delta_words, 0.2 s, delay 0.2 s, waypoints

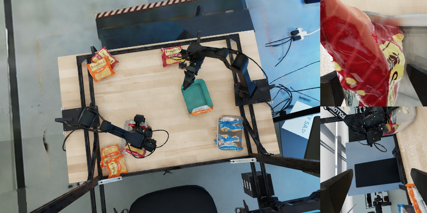R 131 1259 295, -45 6 -89, 13 99 0, 80. L -117 1406 105, 4 88 47, -14 47 -87, 72. Camera 1448, 0 99 15, 100 0 0

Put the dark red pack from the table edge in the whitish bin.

R right 0 tipaway 0 L up 13 near 7 tipnear 14 tipleft 2 open 6
